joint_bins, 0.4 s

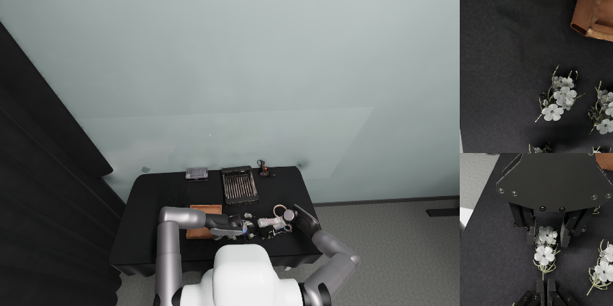R joints 46 51 -75 -77 26 -10 59, 354 -135 15, -13 73 -67, 98 17 0, 4. L joints -88 10 118 -92 91 -47 -3, 348 -83 36, 5 -26 -97, 99 17 1, 30. Camera -63 29 1277, 65 -1 -76, -3 -100 -1

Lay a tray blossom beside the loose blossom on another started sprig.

128 128 128 128 128 128 128 0 122 133 126 121 126 125 129 108
